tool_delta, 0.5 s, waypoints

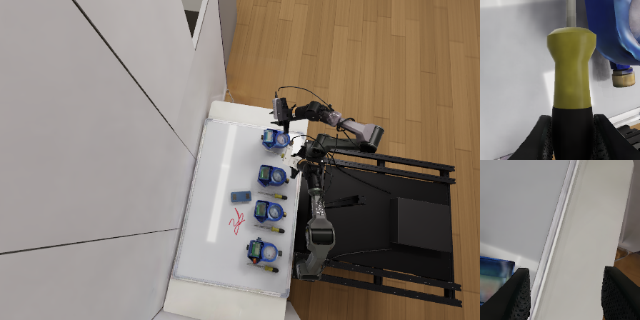R 157 1028 467, -64 74 20, -11 -35 93, 38. L 263 1132 289, -15 88 46, 29 -40 87, 21. Camera 1288, 0 97 24, 100 0 0

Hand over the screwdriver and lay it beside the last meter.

R482535509499490537501 L483507557507517484479
